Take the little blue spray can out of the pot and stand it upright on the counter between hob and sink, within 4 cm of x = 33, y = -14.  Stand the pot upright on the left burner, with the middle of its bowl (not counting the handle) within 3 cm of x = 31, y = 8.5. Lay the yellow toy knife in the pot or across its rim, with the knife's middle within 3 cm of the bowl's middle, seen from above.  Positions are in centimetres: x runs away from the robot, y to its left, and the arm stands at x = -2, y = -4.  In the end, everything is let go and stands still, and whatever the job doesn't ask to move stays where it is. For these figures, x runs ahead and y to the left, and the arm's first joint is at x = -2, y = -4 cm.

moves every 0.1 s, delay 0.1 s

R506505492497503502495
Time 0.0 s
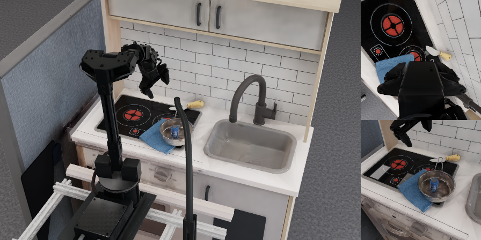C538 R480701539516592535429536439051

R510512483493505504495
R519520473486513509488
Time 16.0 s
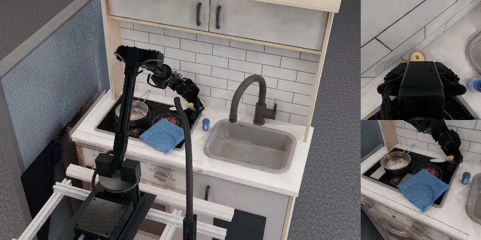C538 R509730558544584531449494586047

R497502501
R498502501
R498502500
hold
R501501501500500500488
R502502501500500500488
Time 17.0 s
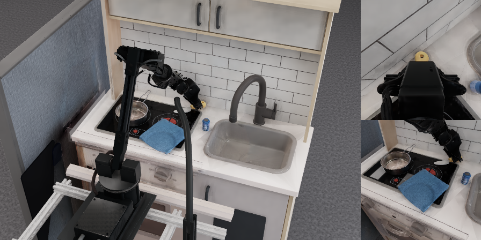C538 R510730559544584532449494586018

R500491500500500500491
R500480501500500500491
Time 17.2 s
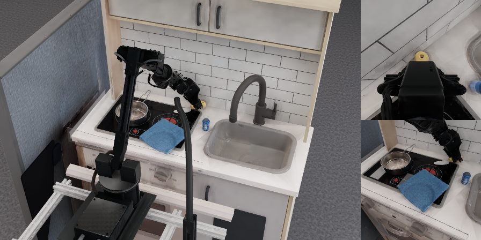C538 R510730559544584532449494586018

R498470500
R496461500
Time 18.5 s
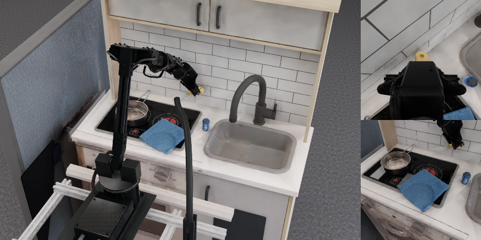C538 R508717559544584533449493586018

hold
R489500497498499501490
R478500494497500503490
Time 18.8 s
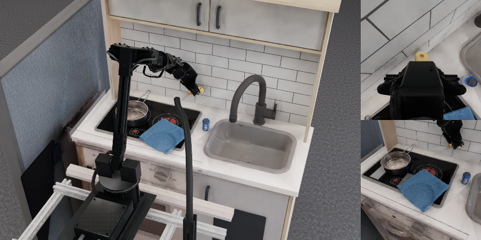C538 R507717559544584532450493586018

R460500490496499505490
R449500488495499507490
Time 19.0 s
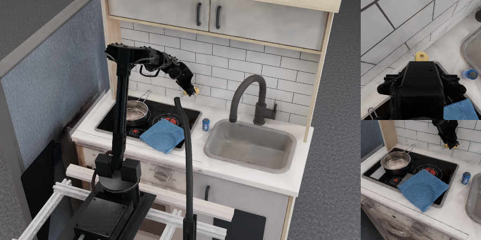C538 R502717558542586530449494586018

R444499487494499509490
R444499487494499509490
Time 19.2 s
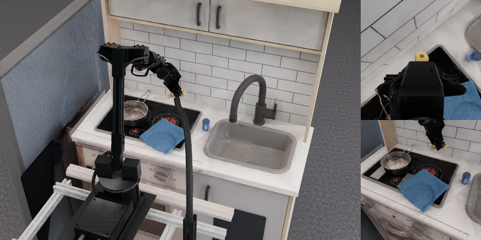C538 R491717555536589527449494586018

R445500487494499508490
R444501487494499509490
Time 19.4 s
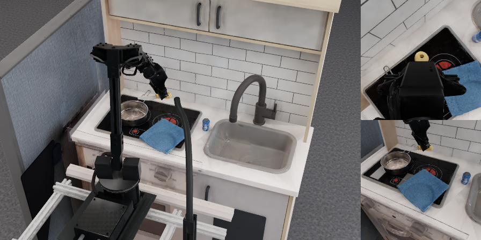C538 R480717553530592523449495586018

R453511488496499506490
R464521491497500504490
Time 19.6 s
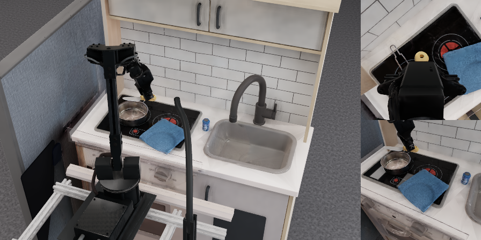C538 R470717551524595520450495586018

R481526494498499502490
R493527497
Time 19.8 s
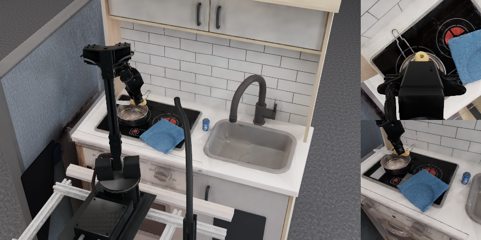C538 R463720550522596519450495586018

R500520497
R501512499
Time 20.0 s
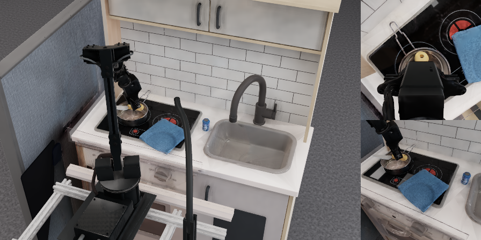C538 R462724549521596518450495586018

R501507499500500499516
R501506500500500499516
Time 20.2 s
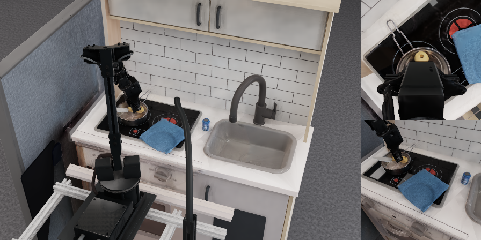C538 R462726549521596518450495586019

R500505500500500500512
R500504499
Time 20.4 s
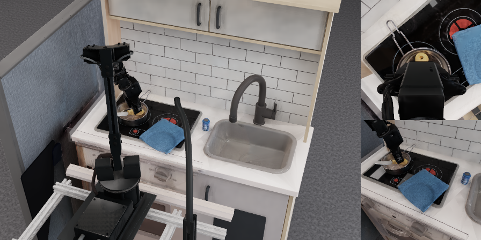C538 R462726549522596518450495586032

R500504500
R500504500
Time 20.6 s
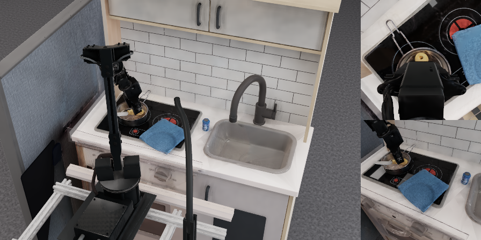C538 R462726549522596518450495586032

R501503499
R500502499
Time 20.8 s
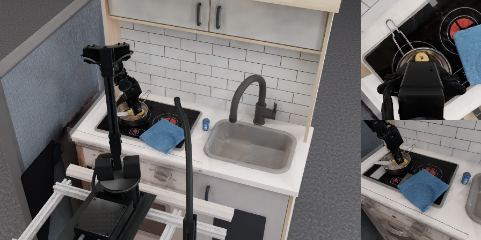C538 R462727549522596518450495586032

hold
hold
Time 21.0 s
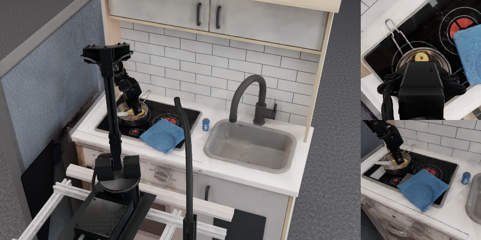C538 R462727549522596518450495586032

hold
R501490501
R501480501
R506467501498500503500
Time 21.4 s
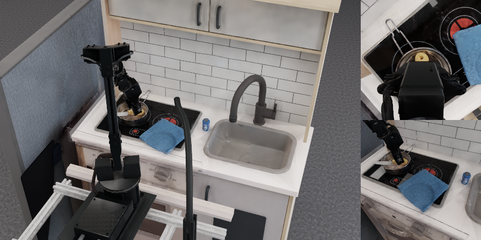C538 R462726549522596517450496586032

R512455500497500506500
R520461499498501507500
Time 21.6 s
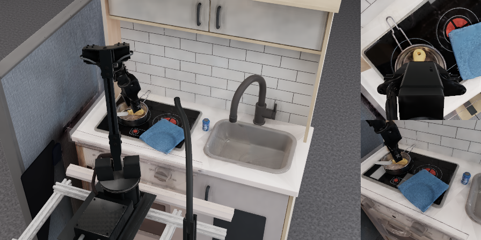C538 R462721547519597513447499585032

R529471496498503506500
R526482495498503505500
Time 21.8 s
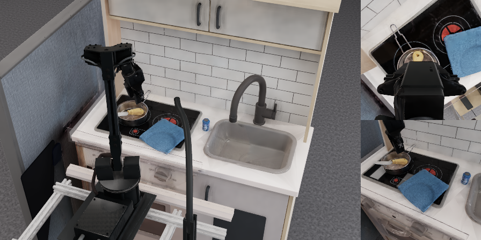C538 R466715547515598512447498585032

R519486497499502503500
R510491498
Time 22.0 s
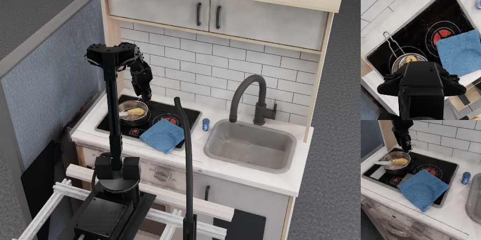C538 R470713545513599509448499585032

R504494500
R501494501
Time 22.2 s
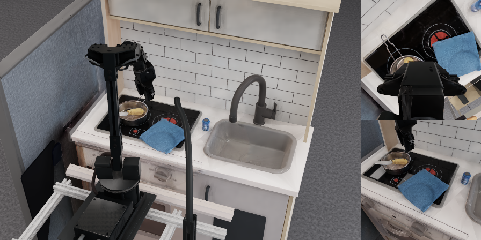C538 R472712545513599509448499586032

R501494502
R501495501
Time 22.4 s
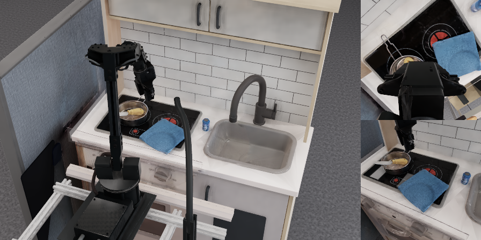C538 R472712545512599509448499586032

R501497501
R501497500
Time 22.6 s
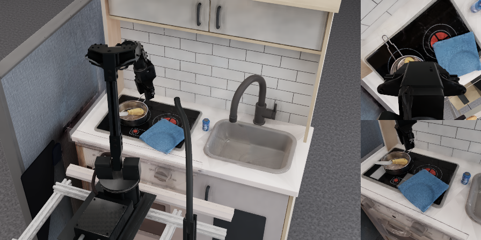C538 R472711545512599509448498586032

hold
hold
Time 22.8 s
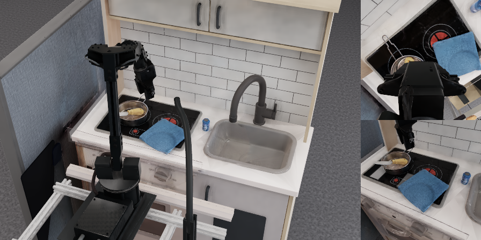C538 R472711545512599509449498586032

hold
hold
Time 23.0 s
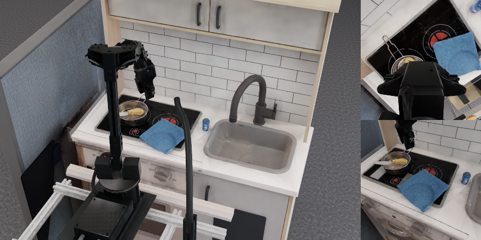C538 R472711545512599510449498586032

hold
hold
